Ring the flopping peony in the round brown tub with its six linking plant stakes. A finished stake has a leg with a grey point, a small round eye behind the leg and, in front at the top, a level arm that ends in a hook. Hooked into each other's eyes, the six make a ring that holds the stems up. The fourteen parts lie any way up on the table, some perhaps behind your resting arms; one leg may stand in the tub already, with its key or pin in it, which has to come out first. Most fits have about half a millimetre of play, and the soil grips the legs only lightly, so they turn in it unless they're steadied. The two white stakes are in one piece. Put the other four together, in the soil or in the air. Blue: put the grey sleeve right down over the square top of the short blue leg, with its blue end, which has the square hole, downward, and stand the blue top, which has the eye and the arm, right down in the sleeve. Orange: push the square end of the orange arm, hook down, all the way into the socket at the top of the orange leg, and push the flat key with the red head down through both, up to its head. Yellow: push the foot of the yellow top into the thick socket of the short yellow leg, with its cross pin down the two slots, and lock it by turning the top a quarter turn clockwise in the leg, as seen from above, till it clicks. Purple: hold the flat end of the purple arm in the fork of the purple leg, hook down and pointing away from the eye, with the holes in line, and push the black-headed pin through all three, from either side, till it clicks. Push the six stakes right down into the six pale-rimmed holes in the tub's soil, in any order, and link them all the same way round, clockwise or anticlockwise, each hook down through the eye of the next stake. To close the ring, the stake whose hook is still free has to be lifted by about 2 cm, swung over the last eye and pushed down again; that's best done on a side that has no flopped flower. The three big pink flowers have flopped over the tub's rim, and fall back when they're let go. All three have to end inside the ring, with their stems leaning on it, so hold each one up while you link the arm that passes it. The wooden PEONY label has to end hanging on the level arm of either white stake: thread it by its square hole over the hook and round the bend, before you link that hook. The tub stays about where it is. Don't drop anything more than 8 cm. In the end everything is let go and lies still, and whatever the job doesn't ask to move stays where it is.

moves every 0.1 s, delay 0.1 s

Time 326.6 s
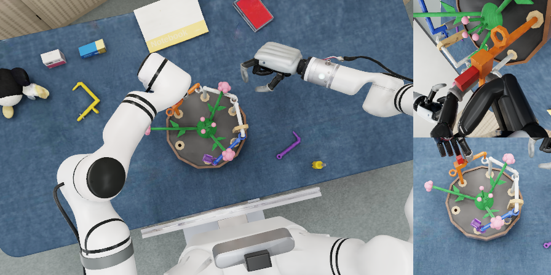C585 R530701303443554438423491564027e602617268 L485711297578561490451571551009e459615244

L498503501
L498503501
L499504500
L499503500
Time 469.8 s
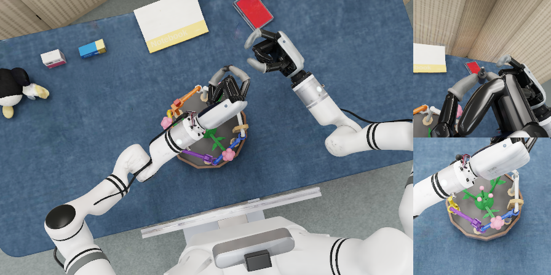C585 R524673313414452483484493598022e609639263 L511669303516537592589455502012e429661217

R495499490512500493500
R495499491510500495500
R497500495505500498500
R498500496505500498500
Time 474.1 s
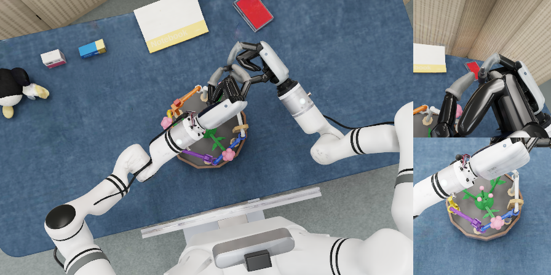C585 R513673305408474472481468593012e604643264 L511669303517536592589455502024e429661217

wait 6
R506508499500497495493 L497496486499500499500
R511517498500494490493 L494491472497500497500
R514520499501494489493 L492492470497500497500
R516524499500493487493 L490498476493500493500
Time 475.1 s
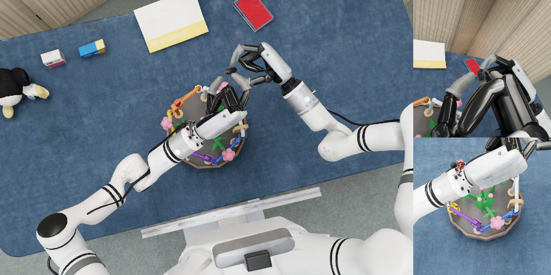C585 R516677305407481467474470592012e605640265 L510666296518538591588453502024e425661212

R519528498500491484493 L489502479488500488500
R519526498500490483493 L489504481487500486500
R517523497500490483493 L489506483488500486500
R516519497501490483493 L489508484488500486500
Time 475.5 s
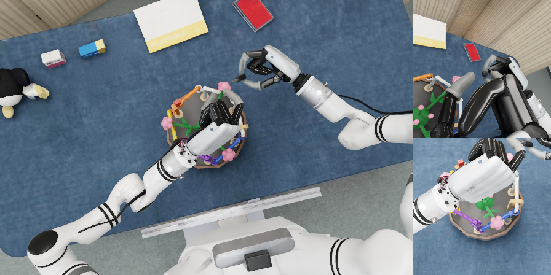C585 R523687304410500456457478587012e607632265 L506667287526548584579440510024e421663203

R515516497501490484493 L489510483488500486500
R513512496500490484493 L490514483488500486500
R513511496500490483493 L490517483487501486500
R512509496500490484493 L490519483487501486500
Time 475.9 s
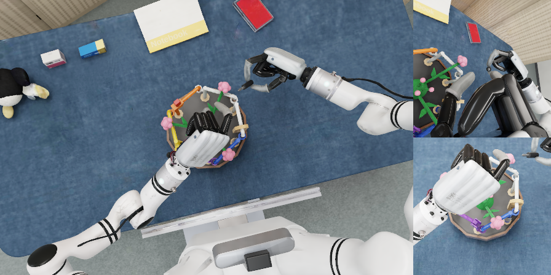C585 R528693302420519443441490580012e605623267 L503672280537556574566428521024e420665195

R512508496500490484493 L489519483488500486500
R511507496501489484493 L489520483488499486500
R511506496501489484493 L489520484488500486500
R511506495500489484493 L489521484488500486500
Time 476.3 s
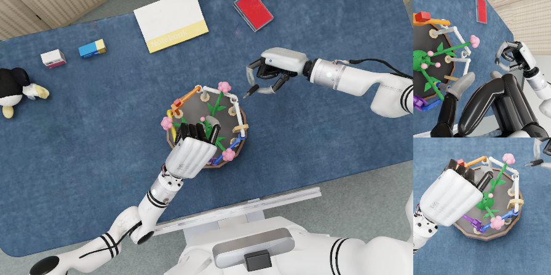C585 R532696300435534432429505570012e600613268 L499680273550559563550421535024e420667189

R511505496500489484493e476479502 L489521484488500487500
R511505497501489483493e474481501 L490522483488500486500
R511505496501489484493 L489524483488500486500
R511505496501490484493 L489527483488500487500
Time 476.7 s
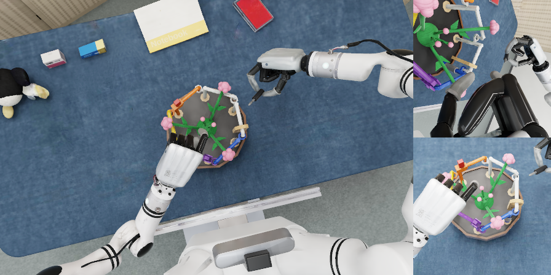C585 R536699297456546423422523558012e590605268 L495689266563558552534419549024e421668183

R511506496500490484493 L489529484488499487500
R510505496500490485493 L490530484488499487500
R510506496500489486493 L491531485489500488500
R507504497500493490493 L493522490493500492500
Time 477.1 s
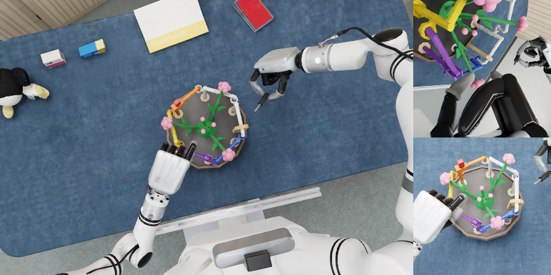C585 R540701295478553418421540547012e581601268 L491701260574553542518424563024e423670179

R505503497501494492493 L494518492495500494500
R506503497500494492493 L495518491494500493500
R505503497500495492493 L494518492494499494500
R505502498500495494493 L496514493495500495500
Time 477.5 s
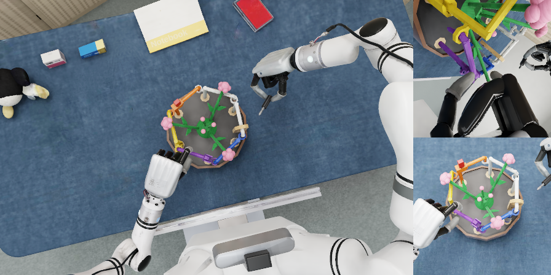C585 R542702294492555417423549540012e575600267 L489710256579548537511429570024e426672178

R503502499500497496493 L497509495497500496500
R505503497500495493493 L498504498
R506503496500493490493
R506503497500493490493
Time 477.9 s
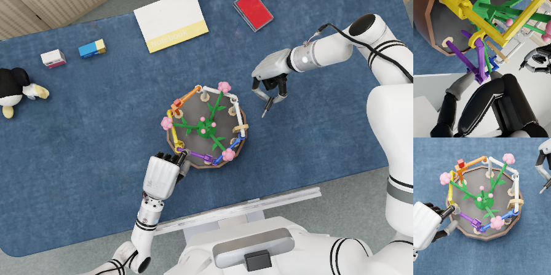C585 R544703293502555416425557535012e570599267 L488713254582546535508431572024e427673177

R506503497500494491493
R507503496499493491493
R506503496499493490493
R505503497500495493493
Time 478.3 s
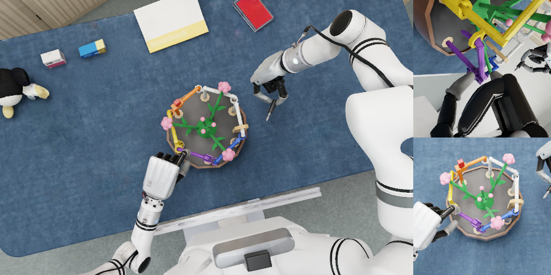C585 R546704292517553417431566528012e563600266 L488713254582546535507431572024e427673177

R502501499500498497493
R502500500
hold
hold
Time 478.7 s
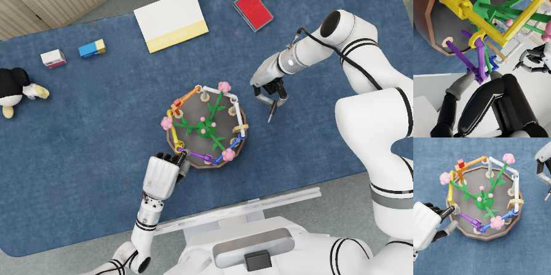C585 R547705291522552417433570526012e561601265 L488713254582546535507431572024e427673177

hold
L502502501500499501496
L504504503499497501500
L504504503
L504503503500498500500
L504504504
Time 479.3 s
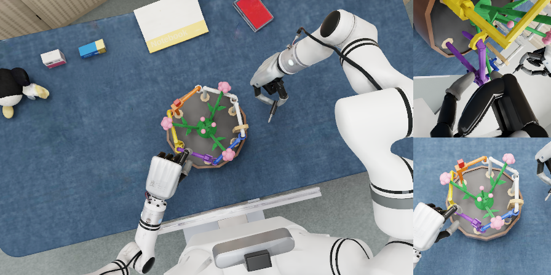C585 R547705291522552417433570526012e561601265 L489714255580547537506432573024e429675177

L504503504500499500500
L503503504
L504505504
L504504504
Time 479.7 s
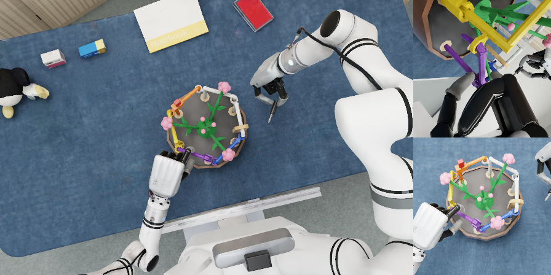C585 R547705291522552417433570526012e560601265 L490716256580547538505432573024e431676177

L503503503
L503503503
L502502503
L502501502
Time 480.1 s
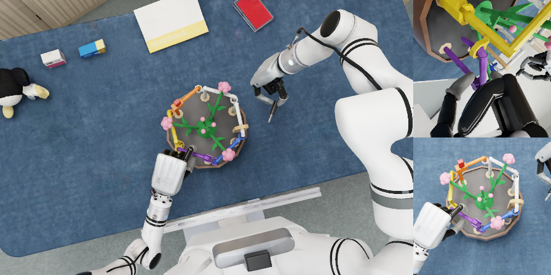C585 R547705291522552417433570526012e560601265 L492717257580547538505432573024e432678178

hold
hold
hold
hold
L500500501500500500477
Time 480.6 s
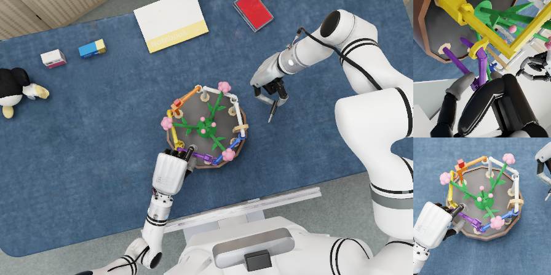C585 R547705291522552417433570526012e560601265 L492717258580547538505432573024e433678178

L500500501500500500477
hold
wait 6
L500497500501500505497
L501495500503500509497
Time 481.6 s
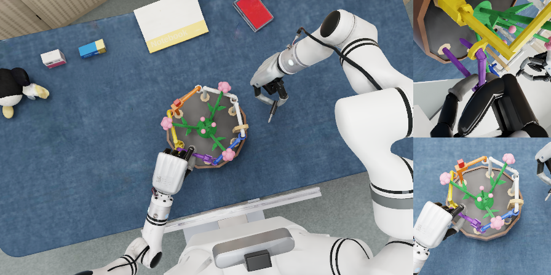C585 R547705291522552417433570526012e560601265 L492717258579548539506432573009e432678178

L502495499504500510497
L502496498504500511497
L502496498504501511497
L501497498504501511497
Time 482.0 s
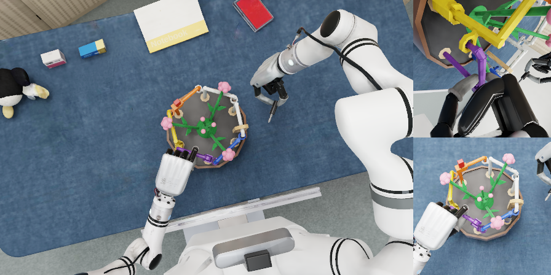C585 R547705291522552417433570526012e560601265 L493716258571557542517430569009e431676177

L501498499502500506497
hold
hold
hold
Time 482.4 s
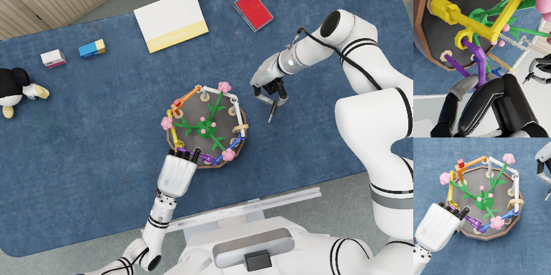C585 R547705291522552417433570526012e560601265 L493715258566561543522429567009e430676177

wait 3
L500501500
L500502500
L500503500
hold
L500501500
L500502500
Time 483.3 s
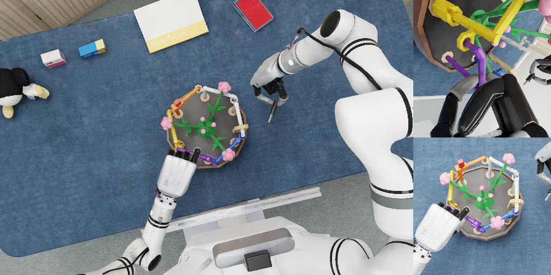C585 R547705291522552417433570526012e560601265 L493716258566561543522429567009e430676177

L501502500
hold
hold
hold
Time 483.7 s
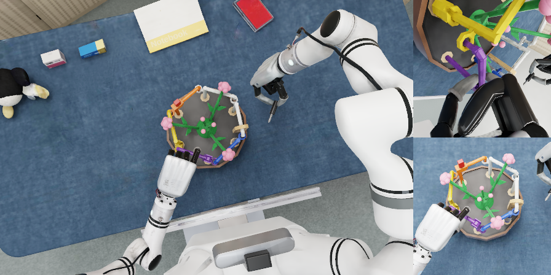C585 R547705291522552417433570526012e560601265 L493716258566561543522429567009e430676177

hold
L500500500
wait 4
R485484495
R470469489500499499493
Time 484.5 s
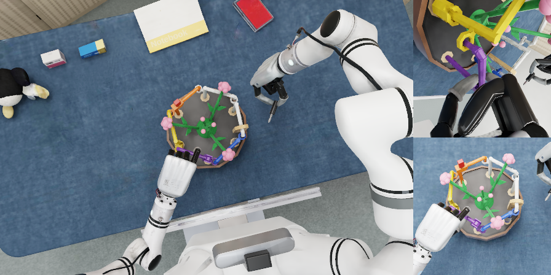C585 R546704291522552417434570526012e559600264 L493716258566561543522429567009e430676177

R459465487
R459471485500499499493
R463485484
R467498484
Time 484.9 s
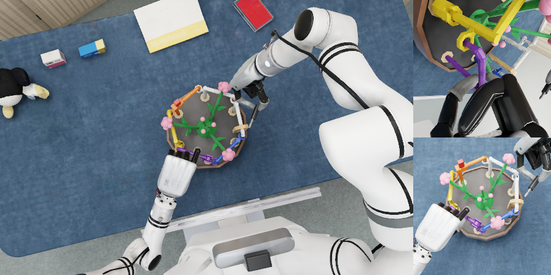C585 R530692285522551417434571526012e551593257 L493716258566561543522429567009e430676177

R469503484
R468508485501499501493
R469512486
R470514485
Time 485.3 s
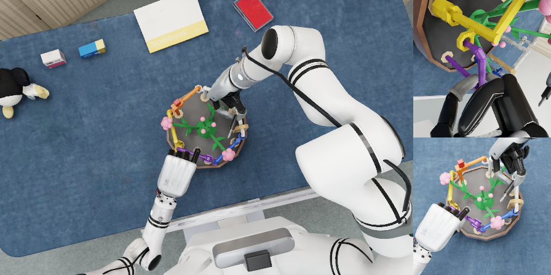C585 R517693279523552417434570526012e543593252 L493716258566561543522429567009e430676177

R478523490e481515494
R487530495
R494531498
R496518499
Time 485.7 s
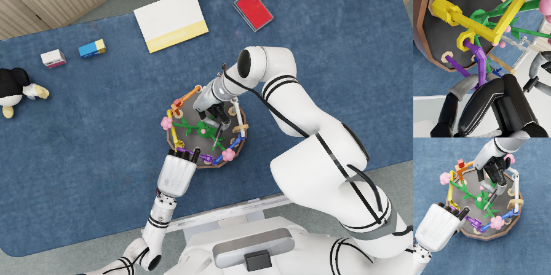C585 R510703275523552418434570525012e537599251 L493716258566561543522429567009e430676177

R498515500
R499516501
R500517500
R499513501
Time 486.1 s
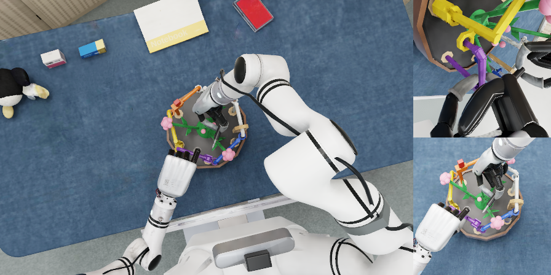C585 R509709274523552418434570525012e536603252 L493716258566561543522429567009e430676177

R499509501
R498506498
R497505496
R497505495
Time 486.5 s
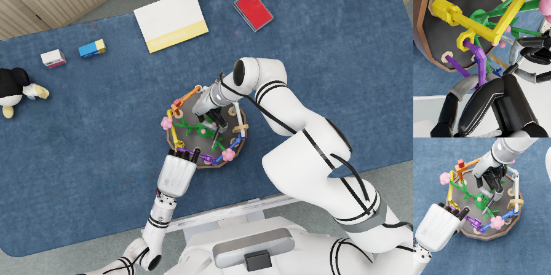C585 R509713274523552418434570526012e536605253 L493716258566561543522429567009e430676177

R497505495
R497505495
R498504496
R499502499
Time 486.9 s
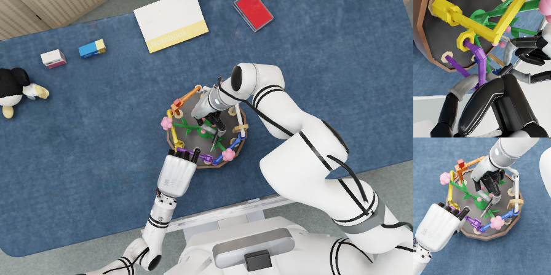C585 R508714272523552418434570526012e535605252 L493716258566561543522429567009e430676177

hold
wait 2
R499500498501500501493
R499500496501500502493
R499499496
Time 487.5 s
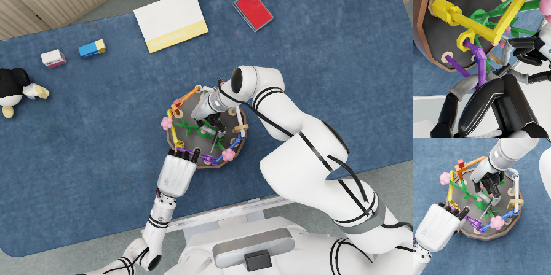C585 R508715271523552418433570526012e535605252 L493716258566561543522429567009e430676177

R498499498
R498499499
R498499499
R499500498
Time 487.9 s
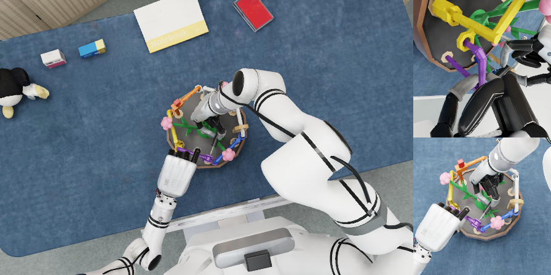C585 R508715270522553418433569526012e535604252 L493716258566561543522429567009e430676177

R498500498
R498499498
R498499498
R499499498
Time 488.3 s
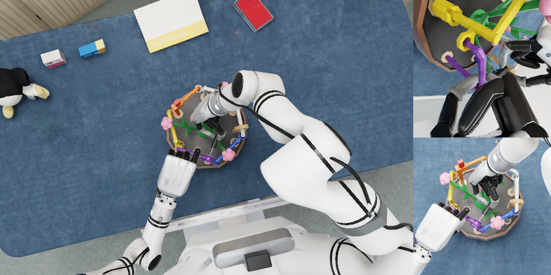C585 R507715269522553418433569526012e535604251 L493716258566561543522429567009e430676177

R499499499
R499499498
R498499497
R498499497
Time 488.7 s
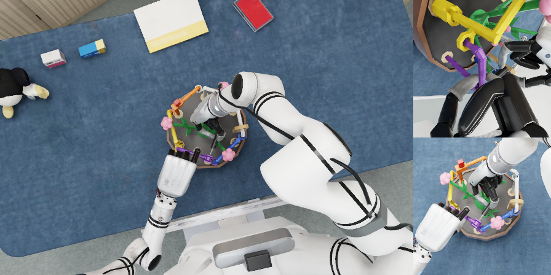C585 R507715269522553418433569526012e535603251 L493716258566561543522429567009e430676177

R498499497
R498499494
R497499492
R497499493
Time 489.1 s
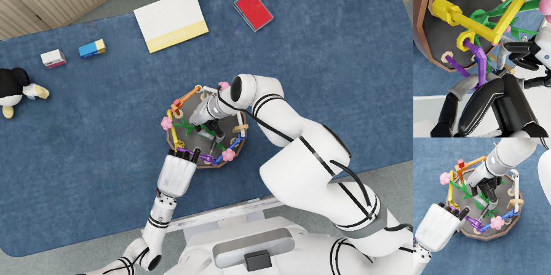C585 R507715267522553418433569527012e534603250 L493716258566561543522429567009e430676177

R497499493
R497499492
R497499493
R498499495
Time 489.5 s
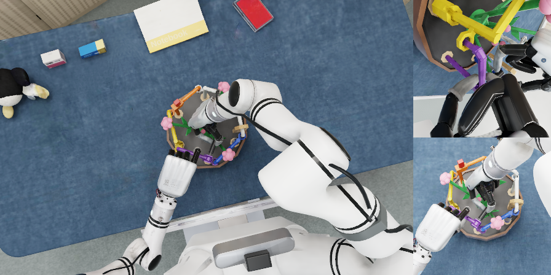C585 R506715265522553418433569527012e534602249 L493716258566561543522429567009e430676177

R498499496
R498499497
R498499497
R498499496
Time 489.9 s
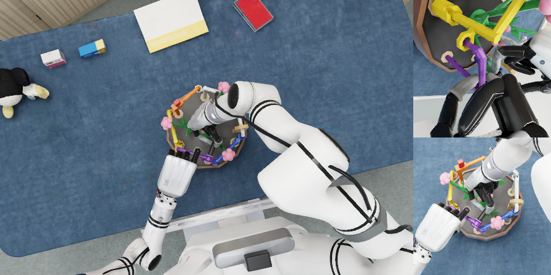C585 R505715264522553418433569527012e533602248 L493716258566561543522429567009e430676177

R498499496
R498499495
R498499494
R498499494
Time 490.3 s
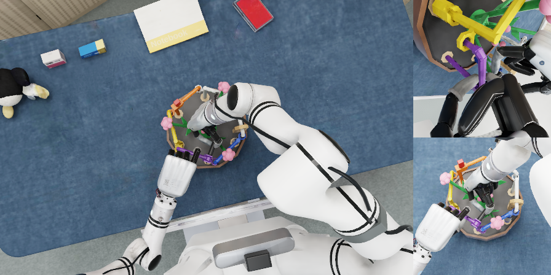C585 R505715264522554418433569527012e533601248 L493716258566561543522429567009e430676177

R498499495
R498499494
R497499493
R497499493
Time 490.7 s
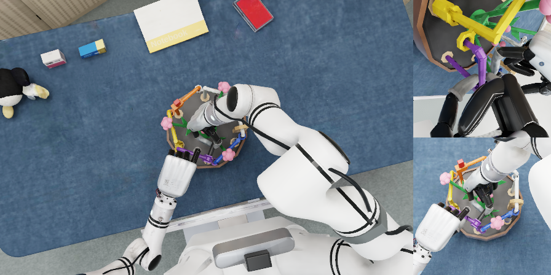C585 R505715264522554419433569527012e533601248 L493716258566561543522429567009e430676177

R500500500500500500493
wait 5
R499500498
R499499498
R499499497
R499499496
R498499496
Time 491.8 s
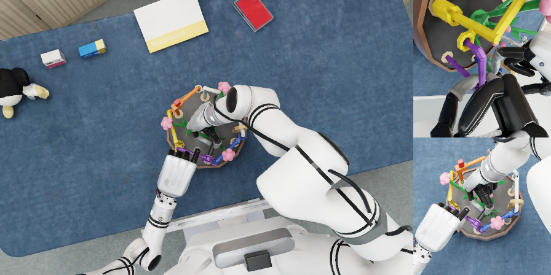C585 R505715264522554419433569528012e533601247 L493716258566561543522429567009e430676177

R498500495
R498500494
R497499493
R497499493
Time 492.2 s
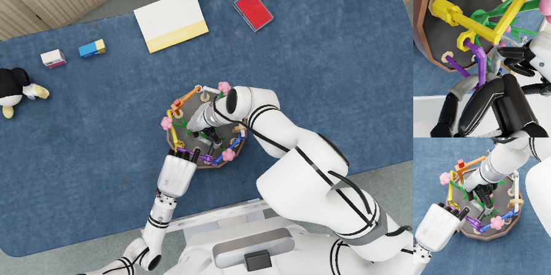C585 R505715264522555420433569528012e533600247 L493716258566561543522429567009e430676177

R497500492
R497500491
R500500500500500500493
hold
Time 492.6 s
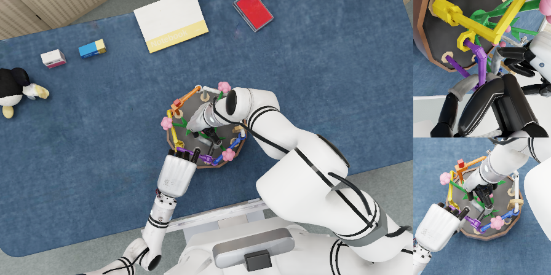C585 R505715264522556420433569529012e532600247 L493716258566561543522429567009e430676177

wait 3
R500500499500500500524 L500500500500500500524
R500500499500500500524 L500500500500500500524
R500500499500500500513 L500500500500500500513
R500500501501500500505 L500499500501500500505
